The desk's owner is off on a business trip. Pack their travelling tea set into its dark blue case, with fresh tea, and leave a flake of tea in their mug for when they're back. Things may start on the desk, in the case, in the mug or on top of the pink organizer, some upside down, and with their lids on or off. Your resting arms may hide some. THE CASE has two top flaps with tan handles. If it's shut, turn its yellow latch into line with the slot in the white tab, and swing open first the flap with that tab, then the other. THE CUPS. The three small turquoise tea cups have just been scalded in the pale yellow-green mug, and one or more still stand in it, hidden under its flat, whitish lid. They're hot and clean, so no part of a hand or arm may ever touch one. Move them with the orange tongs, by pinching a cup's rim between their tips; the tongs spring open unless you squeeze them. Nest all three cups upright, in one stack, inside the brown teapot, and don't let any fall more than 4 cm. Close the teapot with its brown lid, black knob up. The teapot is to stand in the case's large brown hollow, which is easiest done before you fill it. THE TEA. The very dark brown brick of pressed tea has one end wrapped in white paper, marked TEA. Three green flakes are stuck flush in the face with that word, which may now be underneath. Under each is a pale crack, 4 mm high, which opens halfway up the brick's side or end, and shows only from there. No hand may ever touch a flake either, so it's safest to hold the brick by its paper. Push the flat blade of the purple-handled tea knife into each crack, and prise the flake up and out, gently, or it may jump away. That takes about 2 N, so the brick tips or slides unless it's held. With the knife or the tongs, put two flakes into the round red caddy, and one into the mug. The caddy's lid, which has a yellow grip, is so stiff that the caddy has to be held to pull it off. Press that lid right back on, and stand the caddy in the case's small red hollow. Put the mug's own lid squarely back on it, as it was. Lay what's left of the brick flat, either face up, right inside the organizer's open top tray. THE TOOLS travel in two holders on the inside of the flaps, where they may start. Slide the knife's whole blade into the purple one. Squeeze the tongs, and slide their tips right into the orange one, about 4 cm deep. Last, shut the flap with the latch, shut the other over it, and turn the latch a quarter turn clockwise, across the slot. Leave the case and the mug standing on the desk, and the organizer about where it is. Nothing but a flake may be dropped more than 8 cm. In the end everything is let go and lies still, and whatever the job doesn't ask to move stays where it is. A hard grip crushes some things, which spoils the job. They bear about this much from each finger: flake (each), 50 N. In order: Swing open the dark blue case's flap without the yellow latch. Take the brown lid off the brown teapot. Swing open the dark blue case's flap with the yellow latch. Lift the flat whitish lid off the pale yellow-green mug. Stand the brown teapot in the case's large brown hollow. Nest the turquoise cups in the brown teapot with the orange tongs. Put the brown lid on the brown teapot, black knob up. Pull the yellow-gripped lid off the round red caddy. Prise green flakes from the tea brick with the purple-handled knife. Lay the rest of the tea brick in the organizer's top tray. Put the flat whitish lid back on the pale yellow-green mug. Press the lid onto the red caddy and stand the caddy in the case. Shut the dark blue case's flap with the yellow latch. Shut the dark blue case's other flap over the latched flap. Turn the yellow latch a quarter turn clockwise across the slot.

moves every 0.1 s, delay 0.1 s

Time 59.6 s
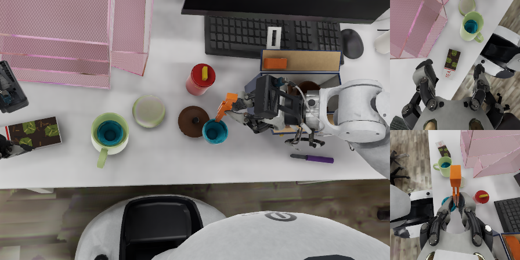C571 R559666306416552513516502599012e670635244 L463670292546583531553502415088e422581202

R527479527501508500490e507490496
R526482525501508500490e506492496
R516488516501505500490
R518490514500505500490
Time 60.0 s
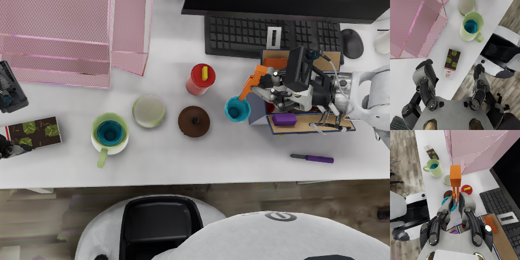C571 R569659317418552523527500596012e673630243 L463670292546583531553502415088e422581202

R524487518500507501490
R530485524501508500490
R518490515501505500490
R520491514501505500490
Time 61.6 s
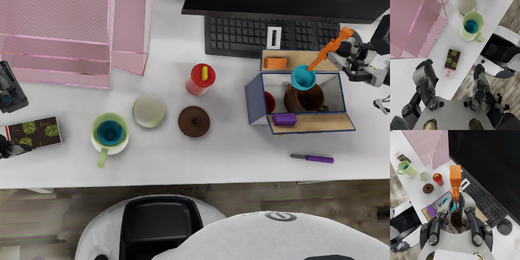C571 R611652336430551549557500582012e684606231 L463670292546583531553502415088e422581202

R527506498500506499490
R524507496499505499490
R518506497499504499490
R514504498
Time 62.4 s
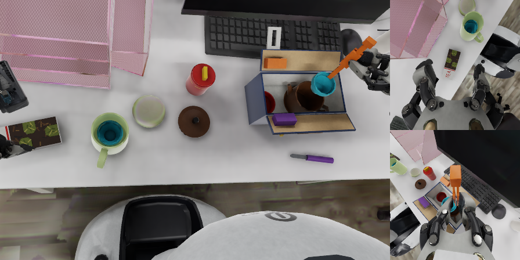C571 R626655334436552556566500575012e684586229 L463670292546583531553502415088e422581202

R506502499
R507501499
R507500499501502500490
R505498501
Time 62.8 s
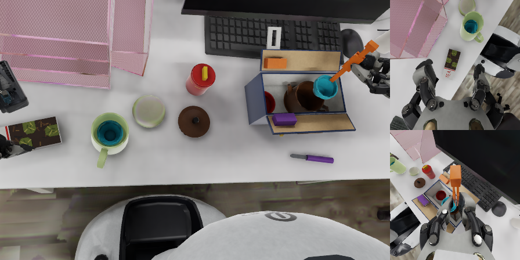C571 R628657333437552557567500574012e684584229 L463670292546583531553502415088e422581202

R501497501
R499497502
R499497502
R499497501
R500497501
R500497501
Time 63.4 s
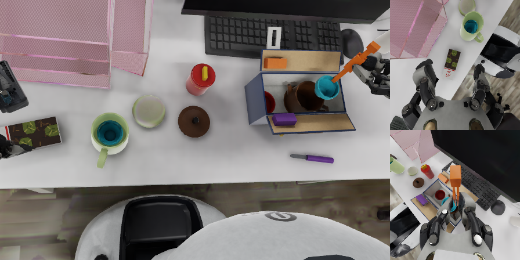C571 R629657333438552558568500573012e684583229 L463670292546583531553502415088e422581202

hold
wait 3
R501510501
R503520501
R502531500
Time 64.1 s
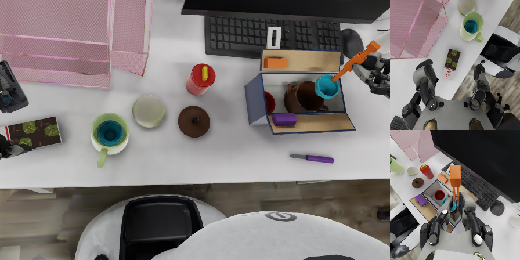C571 R629659334438552558568499573012e684585229 L463670292546583532553502415088e422581202

R500536499
R499526499
R500522500
R501523501
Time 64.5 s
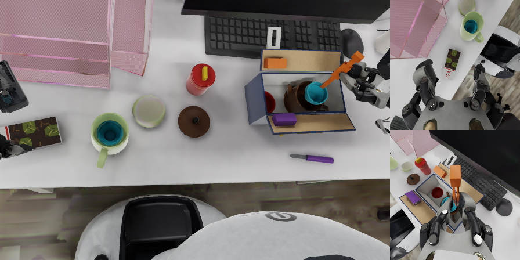C571 R630671334438552559568499573012e685596229 L463670292546583532553502415088e422581202

R499525499
R499514499
R500511499
R500513499
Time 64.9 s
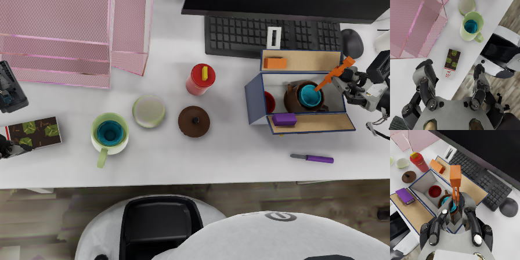C571 R630677334438552559568499573012e685603229 L463670292546583532553502415088e422581202

R499513499
R500509498
R500508498
R500508499
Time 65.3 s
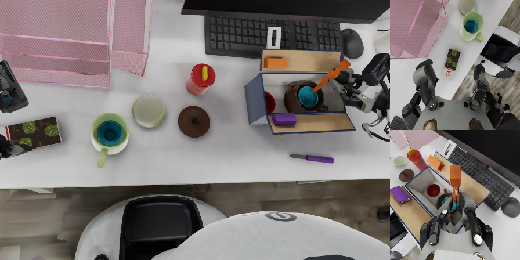C571 R630680334438552559568499573012e684606229 L463670292546583532553502415088e422581202

R499509499
R500509499
R500509499
R500506499
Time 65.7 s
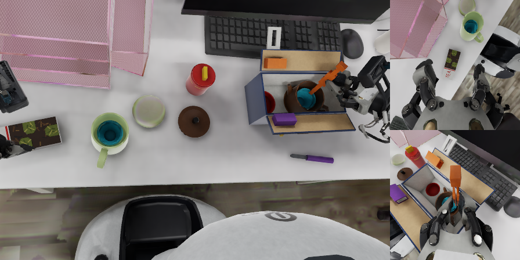C571 R630683334438552559568500573012e684608229 L463670292546583532553502415088e422581202

R499502499
R500501500
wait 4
R500500500500499500514
R500500500500499500505
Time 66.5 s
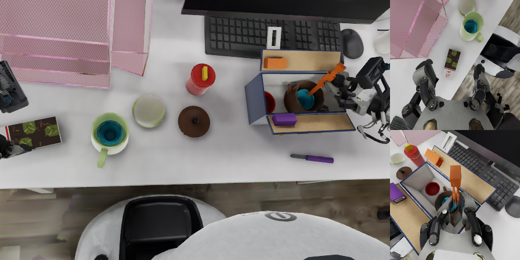C571 R630685334437552558568500573013e684609229 L463670292546583532553502415088e422581202

hold
hold
hold
hold
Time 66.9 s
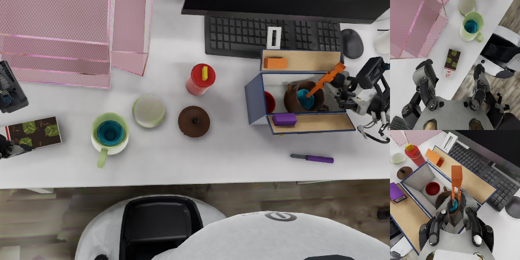C571 R630685334437552558568500574018e684609229 L463670292546583532553502415088e422581202

hold
R500492500
R500483500
R500472500
R500466499
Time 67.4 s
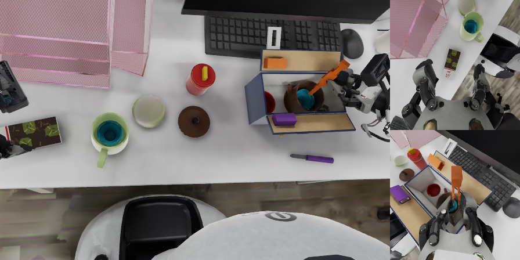C571 R630680334437551558568500574018e684605229 L463670292546583532553502415088e422581202

R500465499
R499467499
R499481499
R499493499
